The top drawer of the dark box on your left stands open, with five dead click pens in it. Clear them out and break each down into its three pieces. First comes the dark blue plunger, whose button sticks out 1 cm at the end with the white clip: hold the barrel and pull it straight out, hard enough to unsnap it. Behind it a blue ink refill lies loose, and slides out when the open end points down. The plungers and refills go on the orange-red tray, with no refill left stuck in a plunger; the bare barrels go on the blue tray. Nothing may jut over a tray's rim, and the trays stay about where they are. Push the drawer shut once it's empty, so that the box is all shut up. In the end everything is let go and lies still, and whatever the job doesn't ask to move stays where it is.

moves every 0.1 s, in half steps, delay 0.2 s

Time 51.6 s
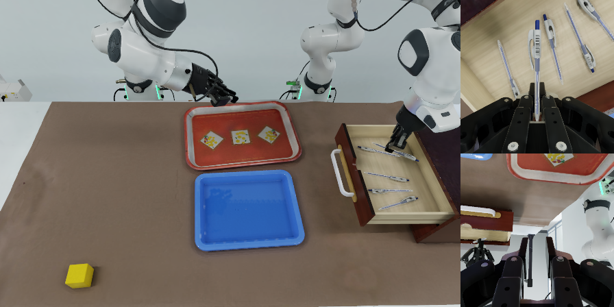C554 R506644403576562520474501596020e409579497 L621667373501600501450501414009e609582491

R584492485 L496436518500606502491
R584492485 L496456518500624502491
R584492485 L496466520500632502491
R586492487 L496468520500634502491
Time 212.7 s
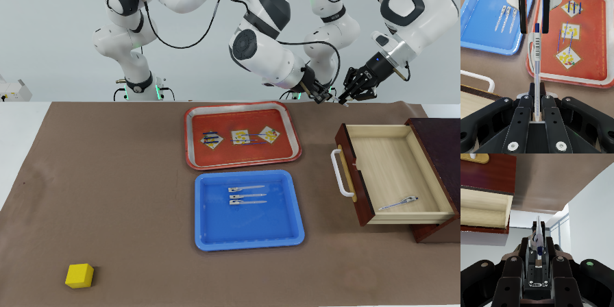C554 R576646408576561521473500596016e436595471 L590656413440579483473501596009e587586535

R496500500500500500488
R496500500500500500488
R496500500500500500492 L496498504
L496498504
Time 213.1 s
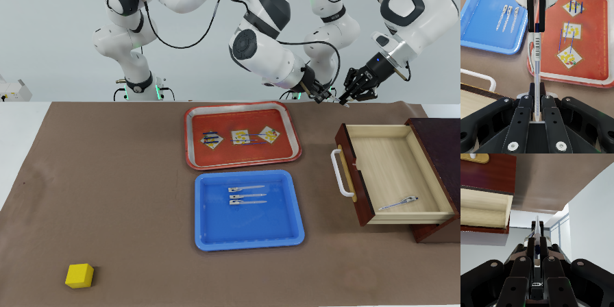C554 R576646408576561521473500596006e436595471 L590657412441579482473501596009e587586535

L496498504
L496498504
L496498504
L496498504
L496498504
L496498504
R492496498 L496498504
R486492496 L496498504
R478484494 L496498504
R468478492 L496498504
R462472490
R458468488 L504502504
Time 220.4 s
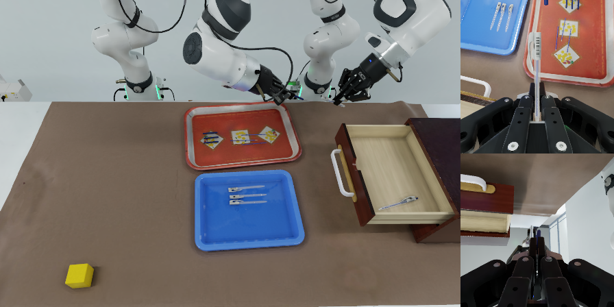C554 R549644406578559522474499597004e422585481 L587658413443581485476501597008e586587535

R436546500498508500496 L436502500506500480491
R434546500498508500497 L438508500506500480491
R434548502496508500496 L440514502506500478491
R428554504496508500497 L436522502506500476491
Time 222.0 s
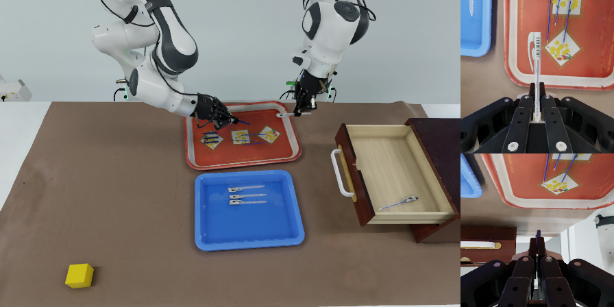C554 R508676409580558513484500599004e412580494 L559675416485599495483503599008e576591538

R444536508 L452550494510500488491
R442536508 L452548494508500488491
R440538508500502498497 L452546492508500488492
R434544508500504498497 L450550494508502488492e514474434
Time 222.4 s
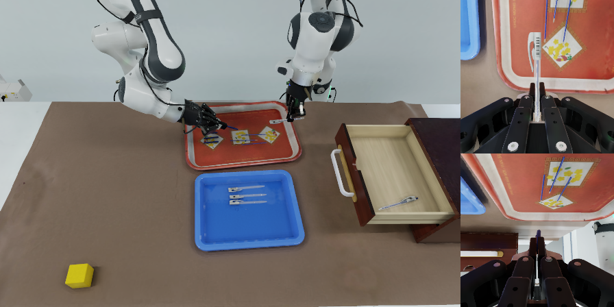C554 R499683410581557512486500599004e410579494 L556682417495600496485503599008e575591536

R446536506 L452540494508500492491e518474436
R452544506 L452542494508500494491
R458554504 L452544494510500492491
R460562502500502498497 L454546494508500492491
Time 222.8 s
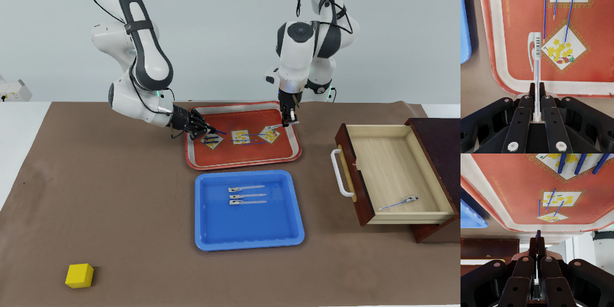C554 R489691411582557510488500599004e409579494 L553690418506600497487504599008e573590532

R474552498 L454534494508500496491
R486554494 L458530494508500500492
R498552490 L462526494506500500491
R502552488 L464526496506498500491
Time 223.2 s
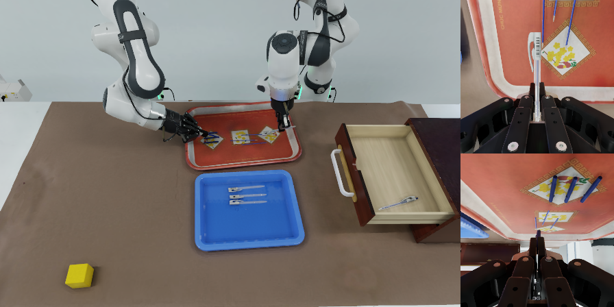C554 R483698413582557508490501599004e408580492 L551696418514599499488503599008e572590527

R504552486 L464524496506498500492
R502548484 L462518498506498502492
R502538482 L462512496504498504492
R504526478 L464510496504498506492
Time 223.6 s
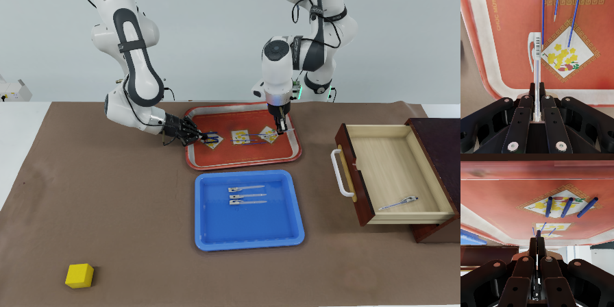C554 R482704414583556509489500599004e409581488 L550700418519598500490503599008e571590524

R504518478 L466512498504498504492
R506512476 L466516498506498504491
R506512476 L466518498506498504492
R506512476 L464516498504498504492
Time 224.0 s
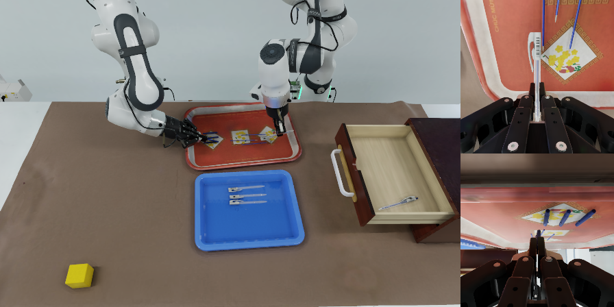C554 R481706415583555509489500599004e410581486 L550702417522598500490503599008e570590522

R506512476 L464510498504498506491
R506512476 L464504498504498508492e528482460
R506512476 L464500498504498510492e530480464
R506510478 L462498498504498510492
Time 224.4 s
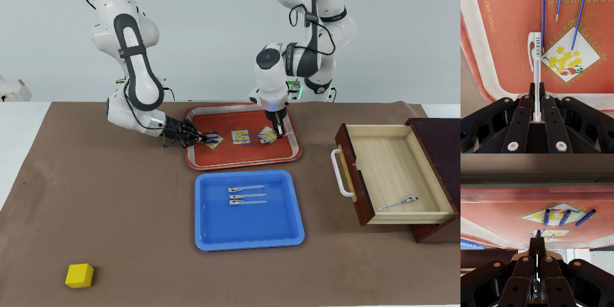C554 R481706414583555509489500599004e410581485 L550705417525597500491502600008e569590520

R506510484 L462498500504496510492
R506508492 L462498500504496510492
R504506496 L464498500504496510492
L464498500504498510492
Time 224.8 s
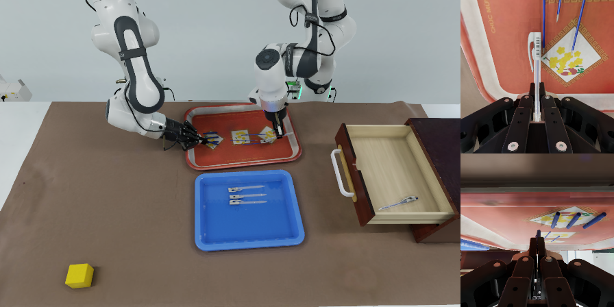C554 R482707412582556508490500599004e410582484 L550705417525597500491502600008e569590520

L464498500504498510492
L464498500504498510492
L464498500504498510492
L464498500504498510492
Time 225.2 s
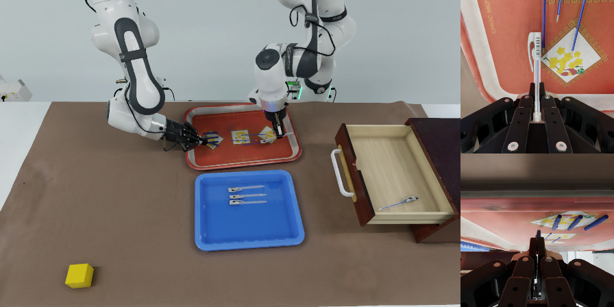C554 R482708412582556509490500599004e410582483 L550705417525597500491502600008e569590519

L468498500504498510492
L476500502504498508492
L488502502504498506492
L494502504
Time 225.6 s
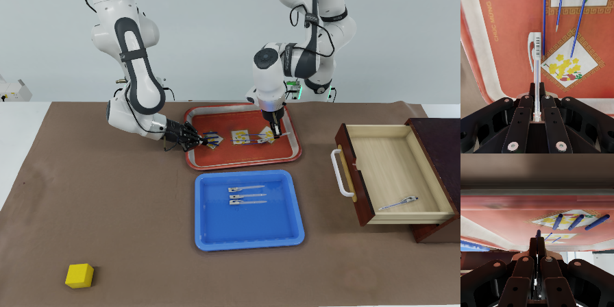C554 R482708412582556509489500599004e410582483 L547705417522597500490502600008e571589518

L496502502
L498502502
hold
hold
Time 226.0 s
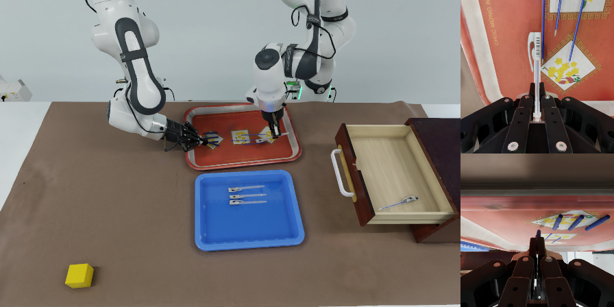C554 R482708412582556509489500599004e410582483 L546705417521598502490500599008e572588516

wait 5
R500498500500500500516 L494498502502500490492
R500498500500500500516 L490492500502500480492
R500498500500500500516 L482484500504500466492
R500500502500500500505 L478476500506500454492
R488484500 L480472498506498446492
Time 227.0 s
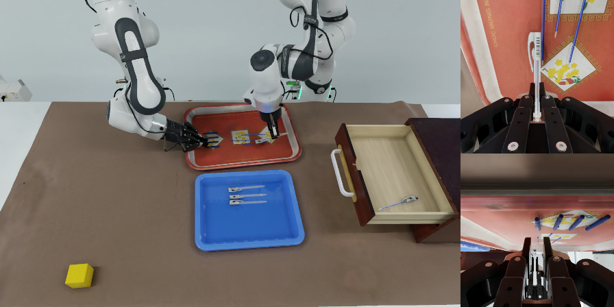C554 R482708411582556509489500599015e410582483 L545705417524597502490501599008e572588515

R478470500 L486472494504498440492
R462446498 L494476490502500438492
R448422502 L498484488500500436492
R454426508 L504496488498502448492
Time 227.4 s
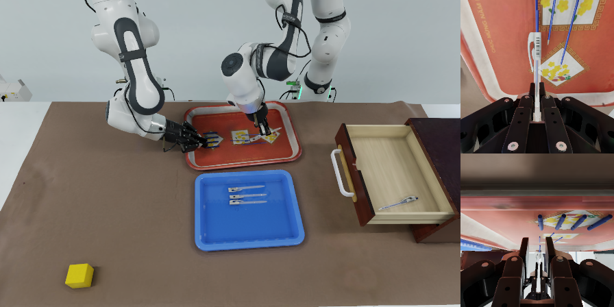C554 R482708411582556508490501600020e410582483 L539701418541591507489497599008e565591510

R450418512 L508502488498502454492
R446416520 L512504492498502460492
R456434526 L516506494500500468492
R450430526 L522506496500500476492
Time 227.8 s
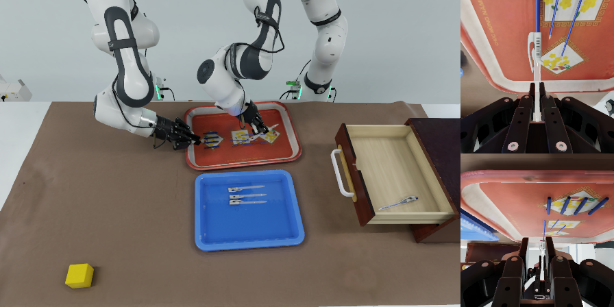C554 R475699407583556507490502600020e407580488 L537697417560580507490499599008e553600509

R446426528 L528504496502500482492
R454440530506498502500 L528506498502500484492
R450432528 L538498502502500488492
R448426528 L548492506502500490492
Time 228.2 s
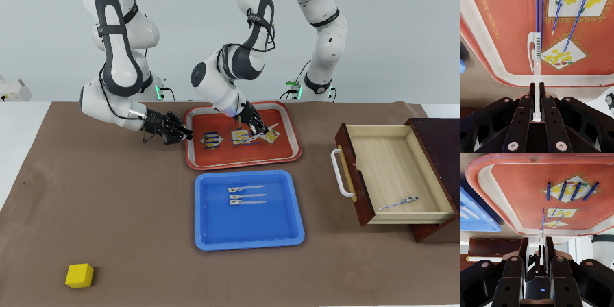C554 R469690406583556507490502599020e405579495 L537696416564576506490501599008e550603509

R458438528 L546494508502500492492
R470454526 L560486516504502496492
R484472526 L572480524504504502492
R490486526 L580478529504506508492
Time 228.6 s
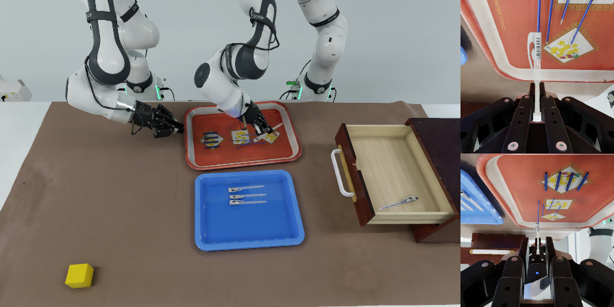C554 R464682406583556507490502600020e404578500 L540694415565575506488502599008e550603509

R492492526506496502500 L576482532506506512492
R492492522 L566490534508506512492
R494492520 L546502532510506508492
R494492518 L536504528508506506492
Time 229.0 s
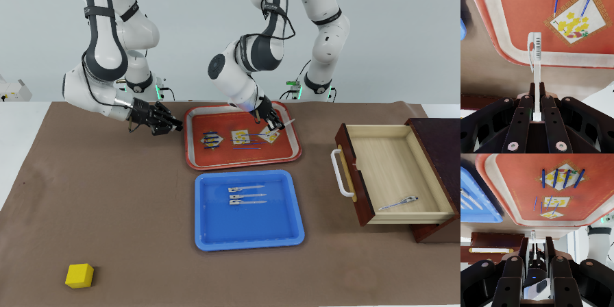C554 R462680407583556508490501599020e403578502 L550688414564576505487505599008e555599513

R494492518 L532504524506506504492
R494492518 L530500520504506504492
R494492518 L528498520504506504492
R494492514 L526498518504506502492
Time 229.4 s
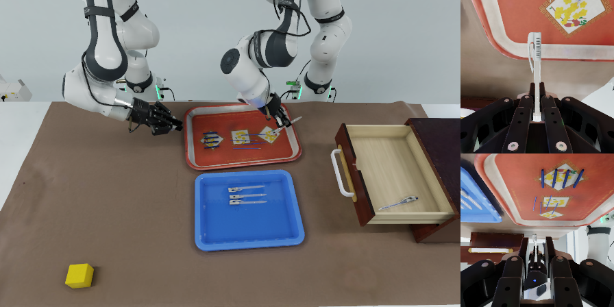C554 R462680407583556508489501599020e403578503 L556686416560579506487502599008e562593515

R498494512 L524498518504506502492
R500498510 L524498518504508502492e522488520
R500500510 L522500516504508504492e522490520
R502502508 L516502516504506504492
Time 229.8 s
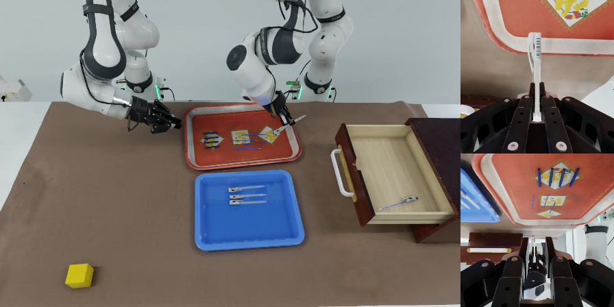C554 R461679408582556509489500599020e403578504 L559685417559580506486502599008e564592516

R502502508 L510506516506506502492
R502502506 L508506516506506500492
R502502506 L506506514504506500492
R502502506 L506506514504506500492
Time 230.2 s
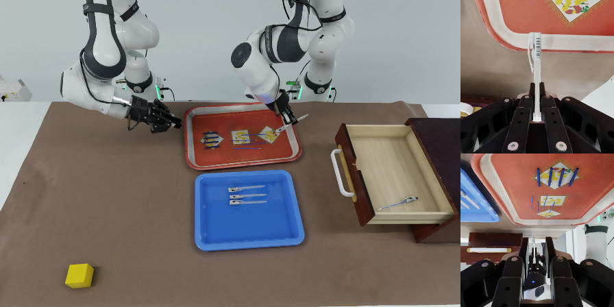C554 R461679408582556509489500599020e403578504 L561684417558581506487502599008e566591517

R502502506 L506504514504506500492
R502502506 L504504514504506500492
R502502506 L504504514504506500492
R502500504 L504504514504506500492
R502500504 L504504514504506500492
L506504514504506500492
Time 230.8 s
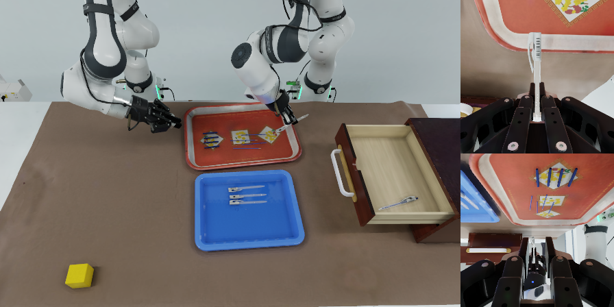C554 R461679409582556509489500599020e403578504 L561685417558581506487502599008e567591517

L504504512504506500492
L504502506
L504502504
hold
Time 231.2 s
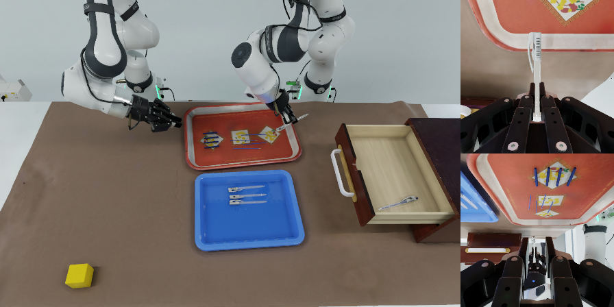C554 R462679410582556510489500599020e403578505 L561685418558581506489500599008e567591518

hold
hold
hold
hold
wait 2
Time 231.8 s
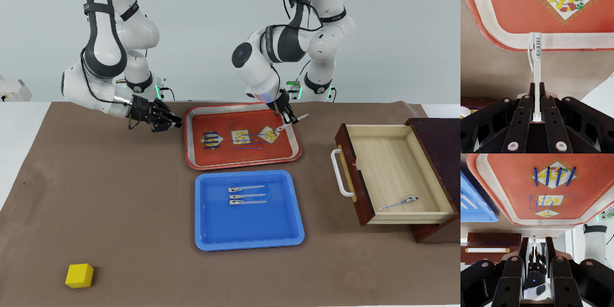C554 R462679410582556510489500599020e403578505 L561685419558581506489500599008e567591518

hold
hold
L486504474498500506492
L472508450498500512492
L458512428498500518492
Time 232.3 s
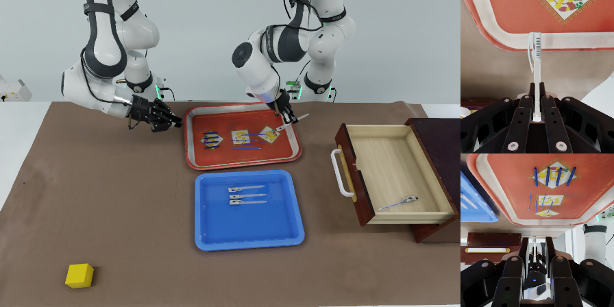C554 R462679410582556510489500599020e403578505 L561685419558581506490500600008e567591518

L449516416500500522492
L441516412502498526492
L450510434504496522492
L448508434504496524492
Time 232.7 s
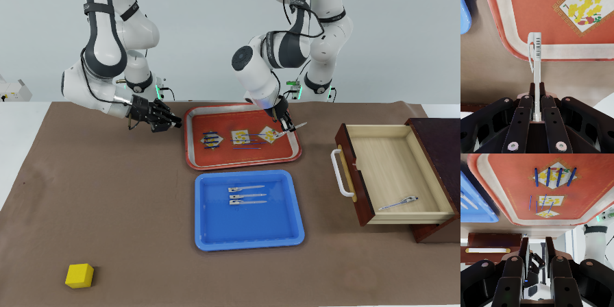C554 R462679409582556509489500599020e403578505 L558687409554584502492503600008e566591513

L442510432504498524492
L436514422502500526492
L450510438502498520492
L454512434502498520492
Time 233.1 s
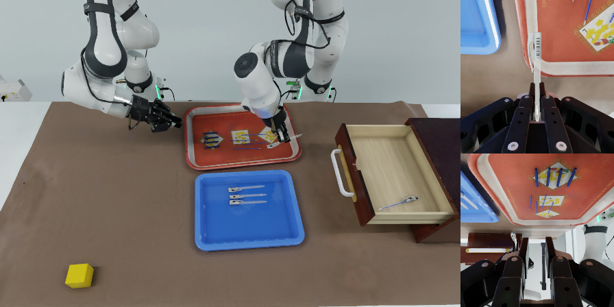C554 R462679409582556509489500599020e403578505 L552689399545589502492502600008e565592504

L450514426502498520492
L445518414500500520492
L458518426500498514492
L460522422500498512492
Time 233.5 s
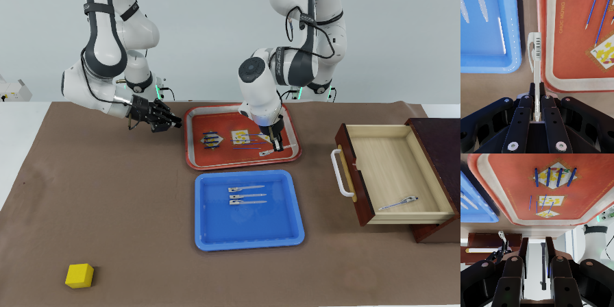C554 R462679409582556509489500599020e403578505 L545690390533594502493501600008e564594497

L455528416500500512492
L447532406498500514492
L459530420500500510492
L459532416500500510492
